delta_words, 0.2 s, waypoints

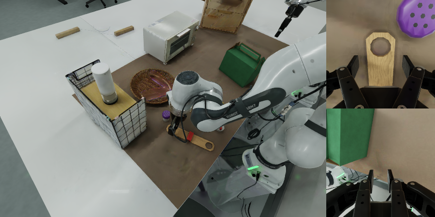R 759 493 953, -33 86 -38, 56 50 66, 26. L 103 689 367, 1 100 -2, 43 1 90, 72. Camera 716, 5 82 57, 100 -6 0

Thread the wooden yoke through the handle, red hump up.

R right 0 close 1 L down 11 tipaway 0 open 1
